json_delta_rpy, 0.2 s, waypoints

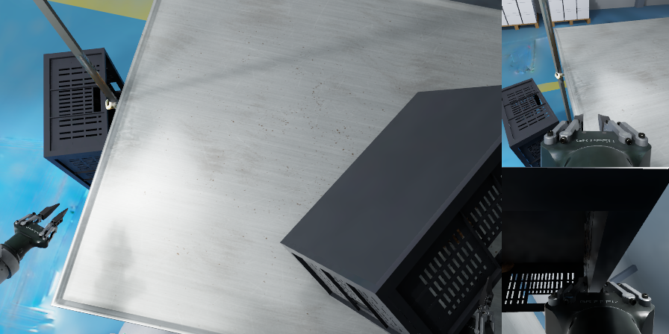R 350 -654 350, 95 -4 30, -28 -46 84, 17. L 337 320 175, 78 -21 -59, -28 -96 -2, 24. Camera 200 -196 1350, 28 6 -96, 20 -98 0

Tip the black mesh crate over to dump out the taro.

{"right": {"position": {"x": -19.7, "y": -30.7, "z": -28.0}, "rotation": {"roll": 5.9, "pitch": -1.0, "yaw": -2.4}, "grip": 0.00}, "left": {"position": {"x": 0.2, "y": 0.1, "z": 0.3}, "rotation": {"roll": 0.0, "pitch": 0.0, "yaw": 0.1}, "grip": 0.25}}
